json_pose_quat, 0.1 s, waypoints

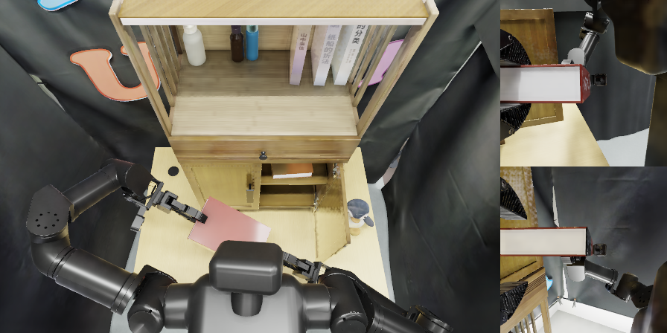R 176 -81 354, 36 87 34, -13 -31 94, 71. L 272 162 442, -35 -86 -36, 13 34 -93, 38. Camera -19 -11 1423, 45 1 -89, 1 -100 -1
{"right": {"position": [0.176, -0.081, 0.354], "rotation": [0.158, 0.110, 0.565, 0.803], "gripper": 0.071}, "left": {"position": [0.272, 0.162, 0.442], "rotation": [0.111, -0.154, -0.811, 0.554], "gripper": 0.038}}

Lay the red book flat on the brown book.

{"right": {"position": [0.177, -0.080, 0.355], "rotation": [0.159, 0.111, 0.562, 0.804], "gripper": 0.072}, "left": {"position": [0.272, 0.160, 0.447], "rotation": [0.110, -0.156, -0.806, 0.560], "gripper": 0.000}}
